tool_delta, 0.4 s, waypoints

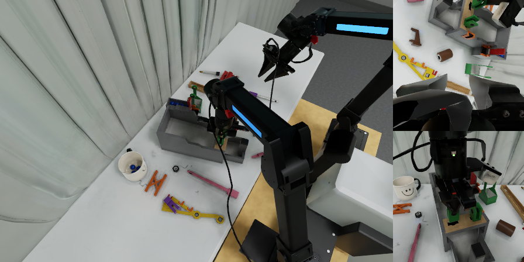R 243 636 615, -60 76 -27, -79 -62 0, 36. L 81 716 410, 2 100 2, -96 2 26, 23. Camera 874, -1 86 52, 100 1 0

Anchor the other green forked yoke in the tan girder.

R488480463509456447505 L502500498499500499477
